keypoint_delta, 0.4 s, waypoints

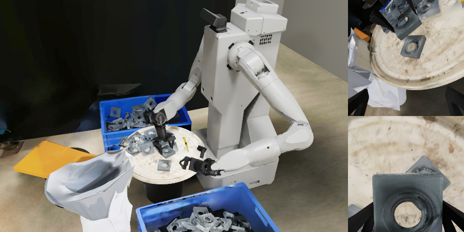R -45 1252 1471, 23 93 -29, -78 0 -62, 75. L 72 1190 1281, -56 50 66, 79 56 25, 89. Camera 1352, 0 56 83, 100 0 0

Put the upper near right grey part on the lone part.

R483524466482502501526502515 L501500500499499500499499499
